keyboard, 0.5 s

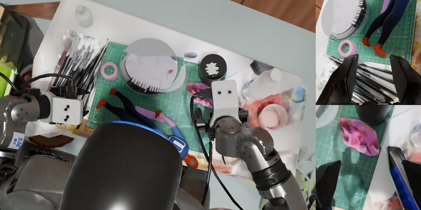R 131 871 137, -4 87 48, 100 0 8, 73. L -160 846 149, 65 73 21, -8 34 -94, 38. Camera 942, 0 99 17, 100 0 0

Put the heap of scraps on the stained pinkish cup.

R> a7 f8 w10 k3 q1 x1 L> d9 f11 s2 i2 e6 j2 x1
